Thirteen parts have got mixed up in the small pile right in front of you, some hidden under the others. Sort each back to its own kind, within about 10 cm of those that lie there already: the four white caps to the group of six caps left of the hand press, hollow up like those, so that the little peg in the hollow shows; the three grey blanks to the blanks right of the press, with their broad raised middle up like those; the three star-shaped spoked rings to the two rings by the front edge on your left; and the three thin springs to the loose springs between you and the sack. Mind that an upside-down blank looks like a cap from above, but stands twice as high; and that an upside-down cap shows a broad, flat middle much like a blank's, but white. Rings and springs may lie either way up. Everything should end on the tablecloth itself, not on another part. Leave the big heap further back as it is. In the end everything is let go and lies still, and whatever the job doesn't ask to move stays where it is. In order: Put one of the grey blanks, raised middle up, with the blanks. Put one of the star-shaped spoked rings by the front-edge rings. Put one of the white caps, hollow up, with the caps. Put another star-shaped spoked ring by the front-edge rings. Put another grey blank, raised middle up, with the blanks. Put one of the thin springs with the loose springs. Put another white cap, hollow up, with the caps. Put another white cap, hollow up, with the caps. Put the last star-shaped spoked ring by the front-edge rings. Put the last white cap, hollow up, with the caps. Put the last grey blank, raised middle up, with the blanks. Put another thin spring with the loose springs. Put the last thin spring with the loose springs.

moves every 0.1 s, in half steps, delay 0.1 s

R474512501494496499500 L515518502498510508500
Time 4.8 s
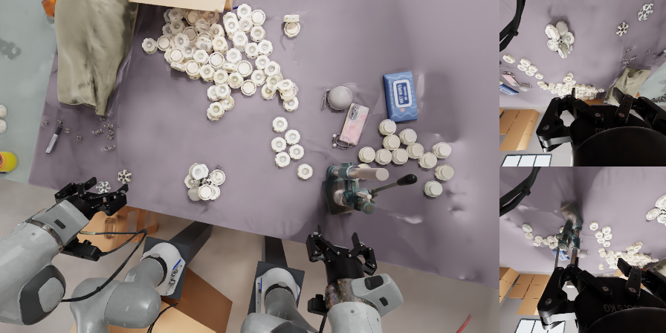C586 R546658211510587548402501520087e501615067 L396659241510588546402500521087e378614093

R449522500487492499500 L530538504495520516500
R413542502479486500500 L552566507491534527500
R400552504474482501500 L561578510490544533500
R390566505471482502500 L567588509487546534500
R394570507473482503500 L563588511488546532500
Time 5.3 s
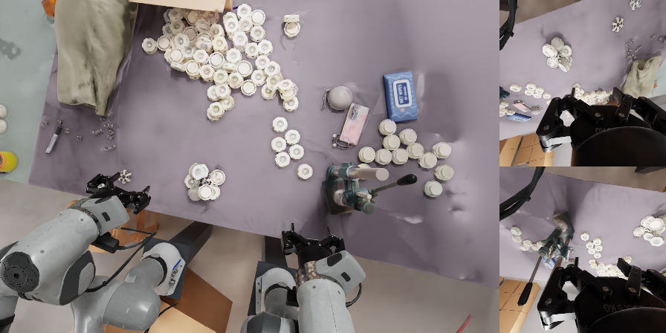C586 R528668211506594534400504508087e505612070 L407673241502593537414483548087e376607101

R402574505475480504500 L559588509486548531500
R407574504475480504500 L559588509484548530500
R423566506479484504500 L557590510481550528500
R436556506485488503500 L556590512479550527500
R459538503489492503500 L553590513479548525500
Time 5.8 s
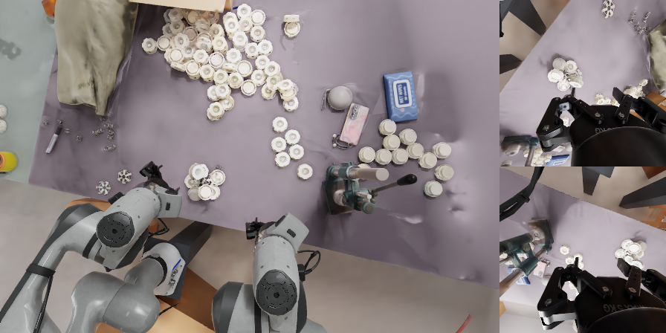C586 R504688211499599512401501489087e512599084 L424700243488597522457475587087e382592128

R468526502492492502500 L554588511480546523500
R486510504 L543574509483540518500
R495504504 L534562509485532514500
R500498500 L522538506489524510500
L519528504493516508500
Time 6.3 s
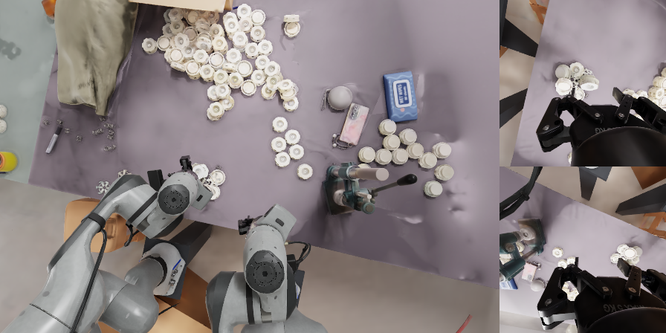C586 R500692212498600508401499486087e513596090 L434719244479597513492485599087e393587152

L508512502497508505500
L502504501
hold
hold
hold
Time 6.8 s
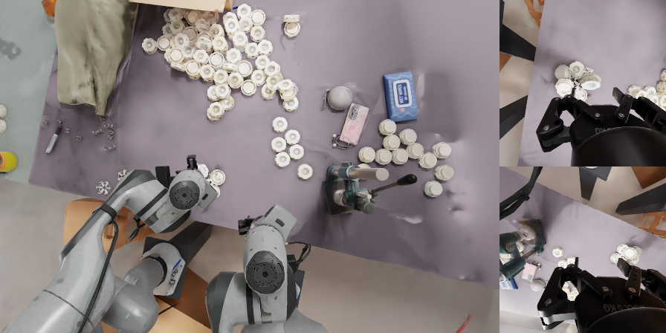C586 R500691211498600508401499486087e513596090 L435720244478597512496487599087e397588158

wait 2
L495522504
L490544506
L488564509
L488566509
L489550510
L491540507
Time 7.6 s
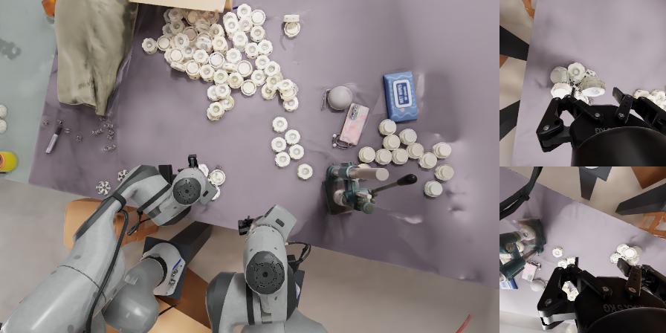C586 R500691211498600508401499486087e513596090 L432732246477597512496487599087e400589165

L494530506501502498460
L495526504501502498460
L496516502501500498460
L499506502500500500460
L500500500500500500460
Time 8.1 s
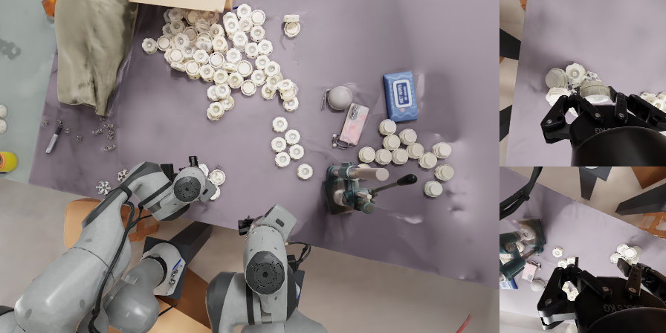C586 R500691211498600508401499486087e513596090 L431738247478597513496486599062e402590171

L500500500500500500460
L500500500500500500460
L500500500500500500460
L500482500
L500466500
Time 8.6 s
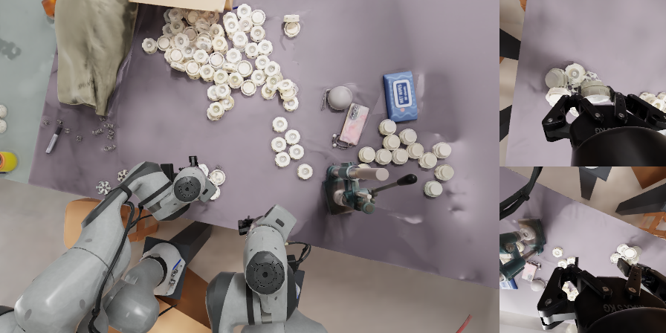C586 R500691211498600508401499486087e513596090 L431738247478597513496486599062e401590170

L501448498
L500446496
L500460496
L500472496
L502490497
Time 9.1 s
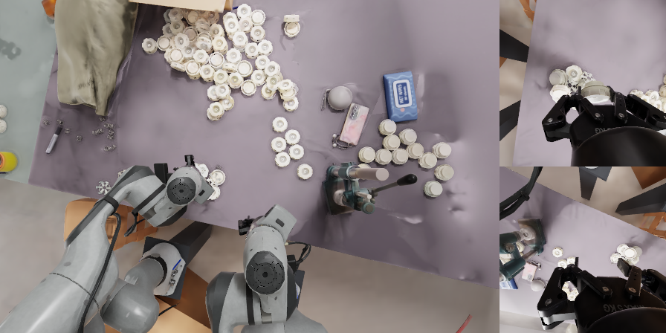C586 R500691211498600508401499486087e513596090 L431726247478597513496486599062e398588161

L502498497
hold
hold
L504498500494492487490
L509494501490484478490
L511488504481474466490
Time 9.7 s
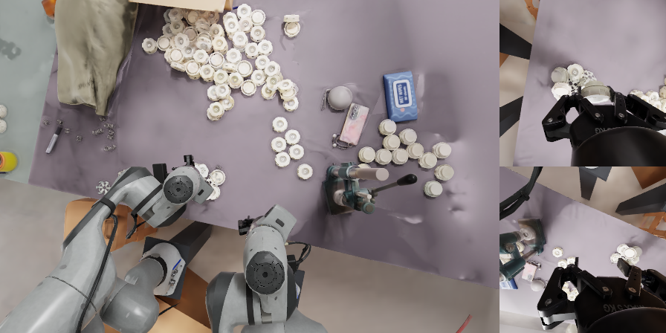C586 R500691211498600508401499486087e513596090 L432725247485598508489490599062e397588161

L517486503477468461490
L523486504471466458490
L520486505470466459490
L523488504466466459490
L522486506465466461490
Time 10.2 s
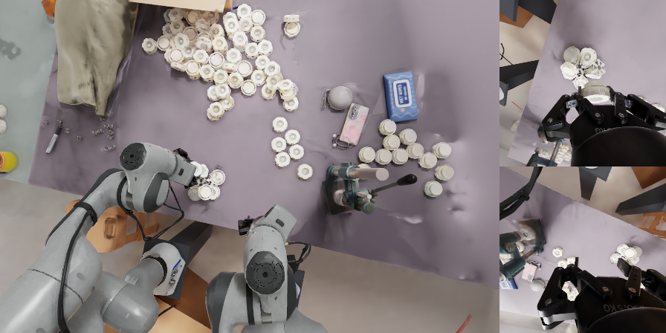C586 R500691211498600508401499486087e513596090 L435722247517598487462519590062e395588164

L520488509461468463490
L520486509459470467490
L519486511456470467490
L519486511455472469490
L520488509453474470490
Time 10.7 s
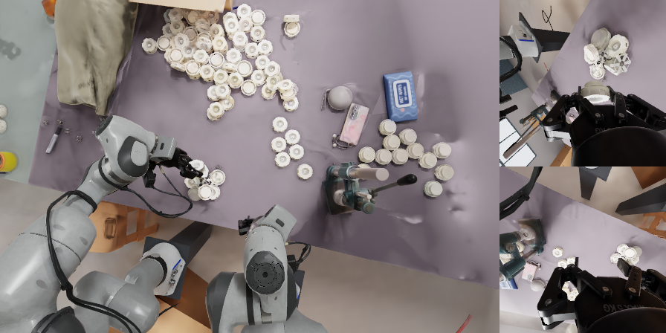C586 R500691211498600508401499486087e513596090 L440718248552577464451562561062e398592178

L519488511452476472490
R476500521505502503500 L519488511448478474490
R452498539508502507500 L516488512448480474490
R417502567512502512500 L518490513447486476490
R402506584514502515500 L520490514445488475490
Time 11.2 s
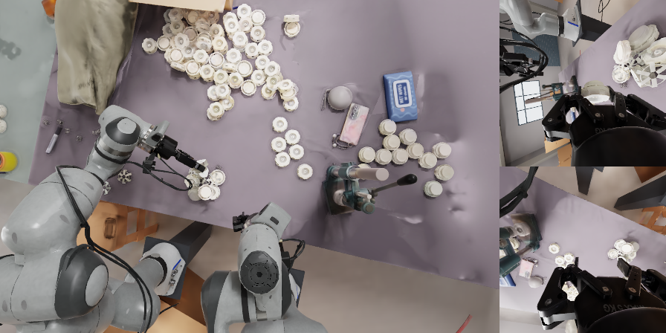C586 R491691218494599513401496487087e513594096 L446715249578536449463592509062e399605201

R392514592518502517500 L520490514444492476490
R394522589518504517500 L517492515444492476490
R395528587516504516500 L518492513443496478490
R398532586516502516500 L518492513443500478490
R413534574514502515500 L515494514454504480490
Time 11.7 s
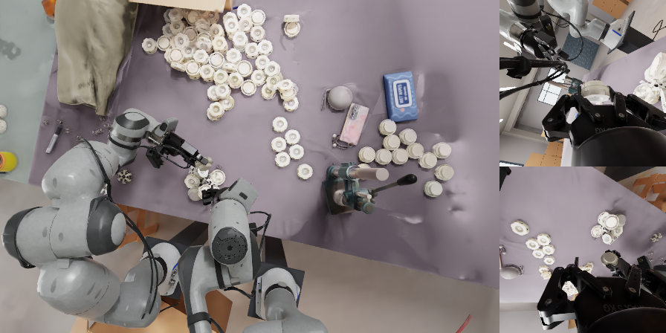C586 R467695238481594527402484487087e511588116 L450713250584495445481591463062e397621217

R429532562513502513500 L512496514463504483490
R451522541509502508500 L507496511474502489490
R462516529506502506500 L507496509479502492490
R483508513 L502498504490502497490
R494502506 L500500504
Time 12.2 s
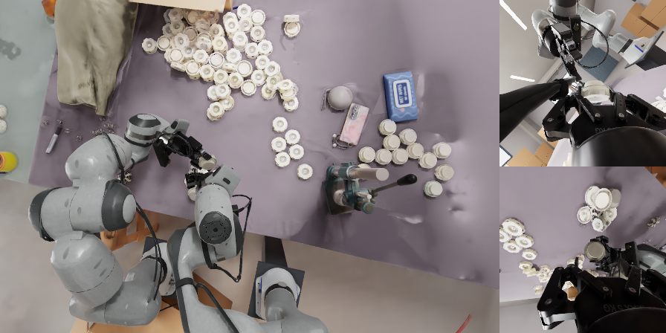C586 R453701250474590536404477487087e507588134 L453712252580471448489579440062e395634225

hold
hold
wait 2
R492528509502498501500
R484554519503498502500
R481568528
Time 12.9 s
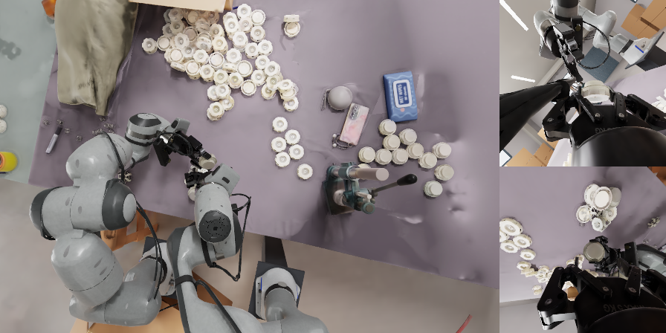C586 R451706251473589536404477486087e506589139 L453712253580471448489579440062e395635226

R483558529
R485534521502500501460
R489526515502500501460
R493516508502500501460
R495506504500500500460
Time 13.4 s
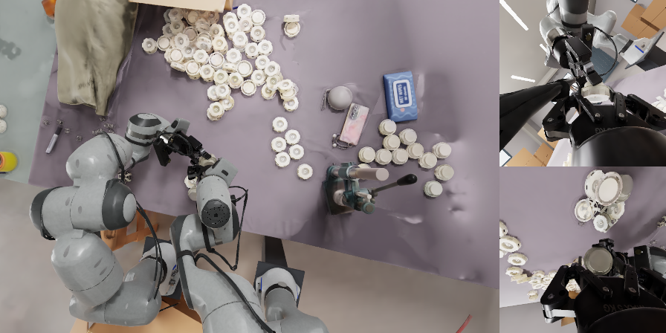C586 R449716256473589537404476486065e503592151 L453712253580471448489579440062e395635226

R499498502500498500460
R499500502500500500460
R499500502501500498460
R499500502501500498460
L500500500500500500526
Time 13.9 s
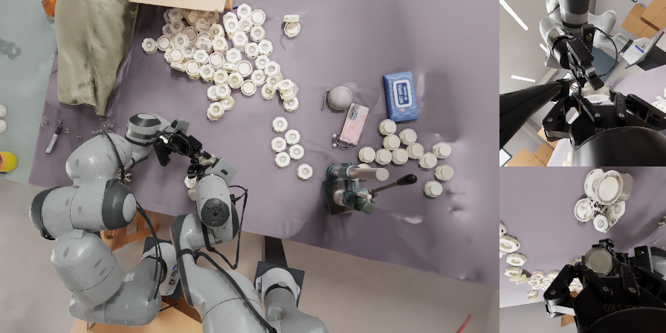C586 R448716256473589537404477486062e503592152 L452712253580471448490579440062e395635226

L500500500500500500526
L500500500500500500526
L497502501500500500520
R505490484 L473510519500500500511
R509480468 L447518534
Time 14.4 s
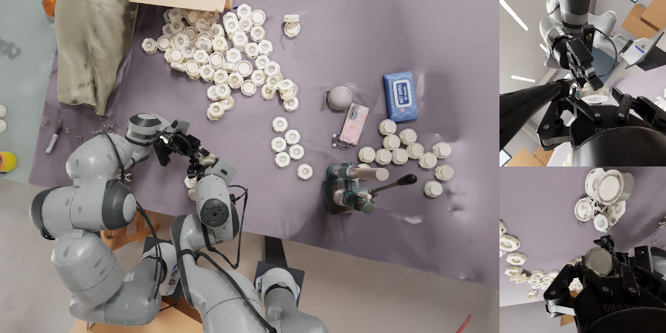C586 R448716256473589537404477486062e503591150 L452713253580471448489579440087e394637226

R512474463 L441518537
R509478468 L456514527
R504492489 L488506512
R502500497 L500500504
hold
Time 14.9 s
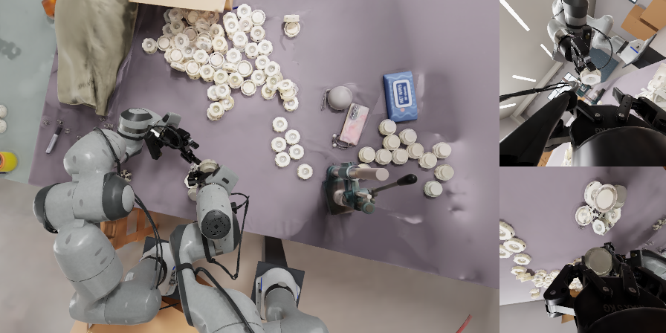C586 R450712250473589538404477486062e505589142 L443716259580471447489579440087e390642228

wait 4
R527498486496502502490
R554494471494504503490
R594486451489506503490
R610482439486508504490
R623484433484508504490
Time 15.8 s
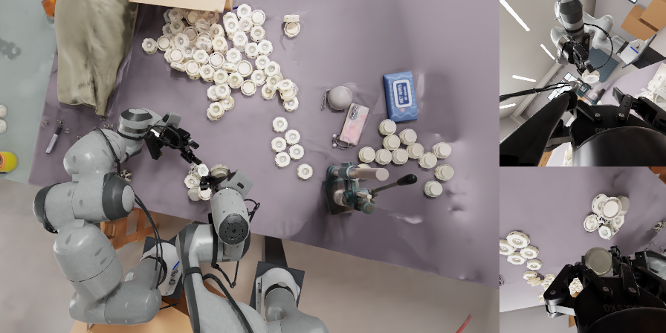C586 R467711242473591532404474493062e508588132 L443715259580470448489579440087e390642228

R621486436485508505490
R619486435484508504490
R622486435485508503490
R623484433485508503490
R620486434485508503490
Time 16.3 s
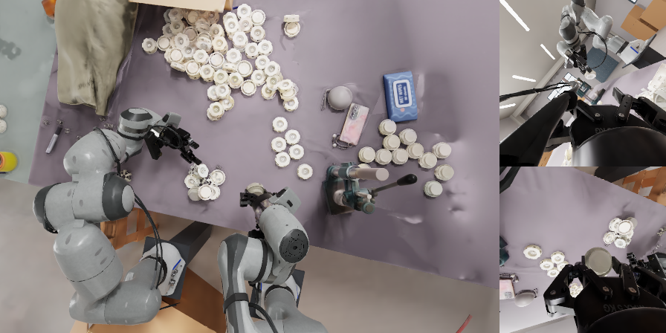C586 R498707226471593522405470505062e513589111 L443715259580470448489579440087e390642228

R618488433483508502490
R620488434483510502490
R618486433485510503490
R617486432485508503490
R617486432483508502490
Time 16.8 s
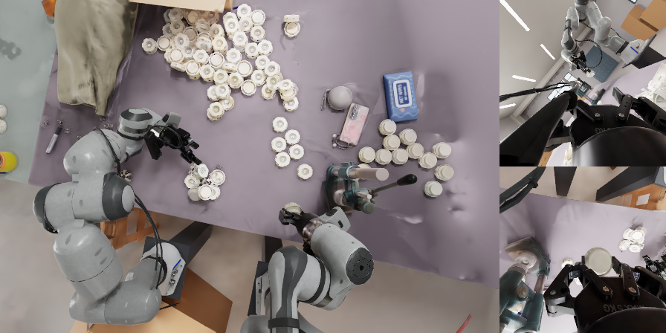C586 R529704209471595511407469518062e511592100 L443715259580470448489579440087e390642228

R618486430484508500490
R618488430484508500490
R616490429483510502490
R622498439483510502490
R627504449481510501490
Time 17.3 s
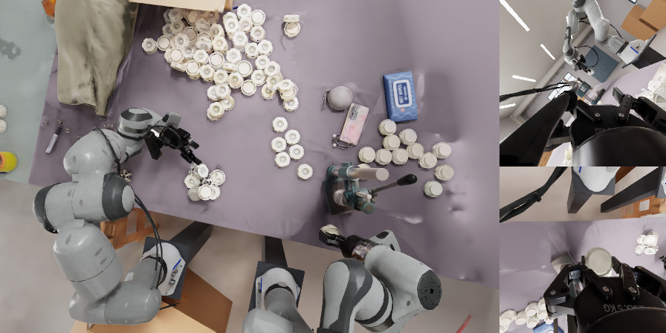C586 R556702193470596501409471529062e511591104 L443715259580471448489579440087e390642228

R631518470481510501490
R633522483481510501490
R634530497481510501490
R632532504479510500490
R630534516482510499490
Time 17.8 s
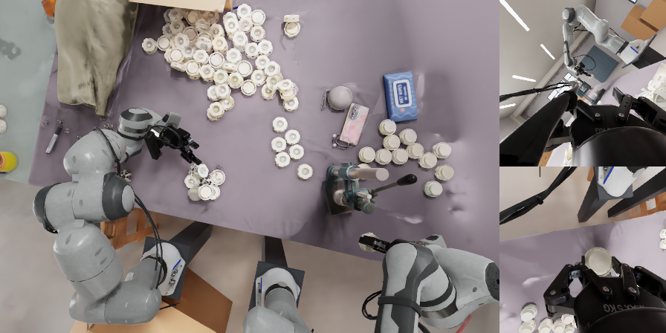C586 R590708187470595489412477543062e526589129 L443715259580471448489579440087e390642228

R628538522482510499490
R627540524484510500490
R625540527484510500490
R624540534484510500490 L490502497513498505500
R623540535482510499490 L480506495526496511500
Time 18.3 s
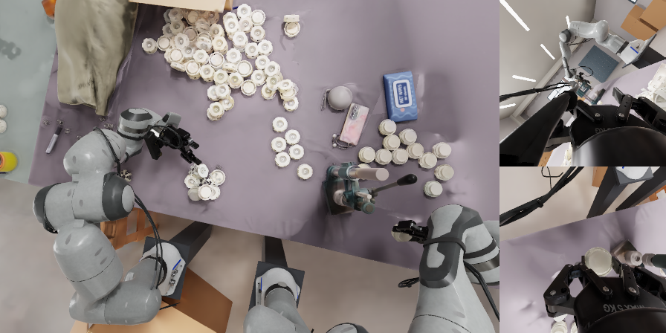C586 R626720194470592476417487554062e549605161 L442716259580473447489581442087e390639227

R622544541482510499490 L464504490543496521500
R623544544482510499490 L458506489553498524500
R615552542485510498490 L458514485559502526500
R601552538488508497490 L460516486559506523500
R562536525491504499490 L478514490532504512500
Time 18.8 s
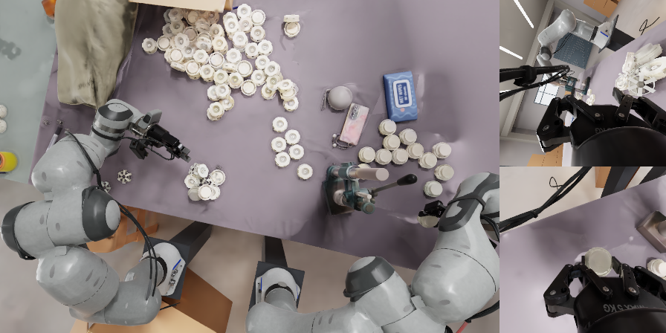C586 R653733203470590467421496561062e569633175 L432718258582511444473594480087e391623219

R543546518491504499490 L476512490531506514500
R538550515494504499490 L465524493544510519500
R532556512 L473512491534508518500
R520552505497502498490 L479502488531510514500
R510540506 L467530492543516518500
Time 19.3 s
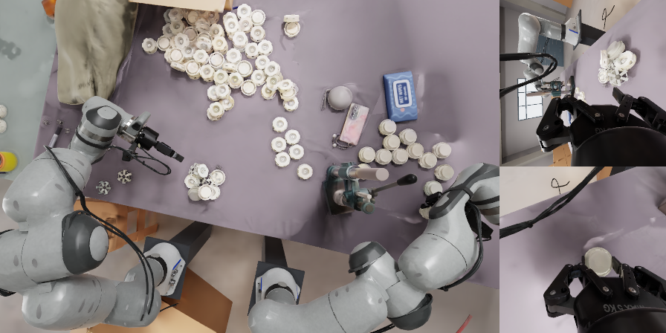C586 R663749206469588464423499563062e582667173 L424721256574542448460590516087e394609206

R503536506 L462530494546518525500
R503536499 L473508487539516521500
R507510500498502499515 L479514492526512515496
R504502500498502499515 L486518496516508509500
R504502500498500499515 L494508499507504504500
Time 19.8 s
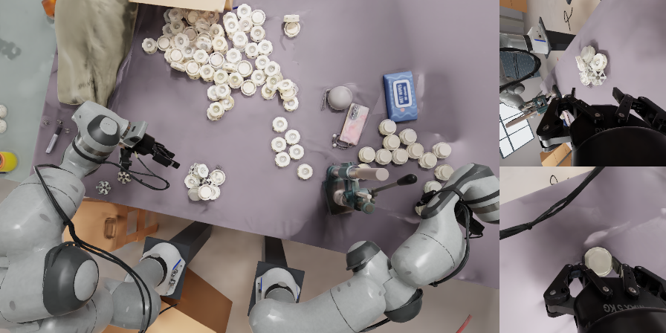C586 R663755207469588464423499564065e583676171 L417726255559568456451574546085e395601196

R504500500497500501509
R504498500
R504496500
hold
hold
